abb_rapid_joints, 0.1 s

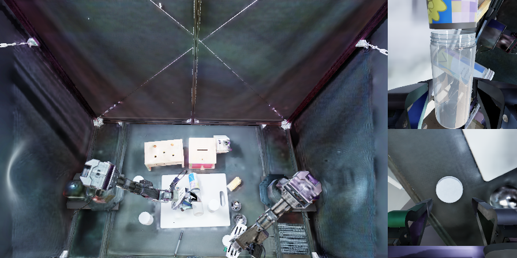R joints 40 9 23 -1 56 -113, -231 -189 53, 0 1 -100, 90 -44 -1, 62. L joints -9 14 42 -6 -32 -110, -67 -23 87, -9 -90 -43, 36 -43 83, 48. Camera -229 18 1237, 45 -2 -89, 1 -100 2
T_ROB_R: MoveAbsJ [40.3,9.0,23.3,-1.0,55.9,-112.7], vmax, fine, tool0;
T_ROB_R: g_MoveTo 62.5;
T_ROB_L: MoveAbsJ [-8.5,14.3,42.4,-6.4,-32.1,-109.5], vmax, fine, tool0;
T_ROB_L: g_MoveTo 47.7;

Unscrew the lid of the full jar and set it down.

T_ROB_R: g_MoveTo 62.8;
T_ROB_L: MoveAbsJ [-14.5,17.0,43.2,-15.2,-34.9,-97.6], vmax, fine, tool0;
T_ROB_L: g_MoveTo 4.9;
